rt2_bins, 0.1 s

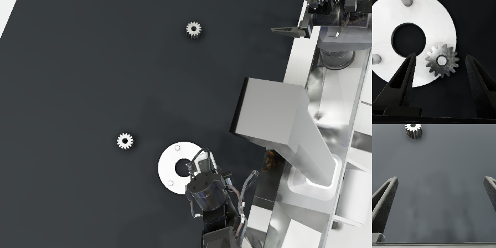R 144 -337 126, 89 -2 -46, -2 -100 1, 94. L 212 91 53, 32 -46 -83, -83 -56 0, 53. Camera 249 129 905, 5 -16 -99, -96 -29 0

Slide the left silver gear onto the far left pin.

0 128 128 128 128 128 128 0 145 127 130 129 128 137 108
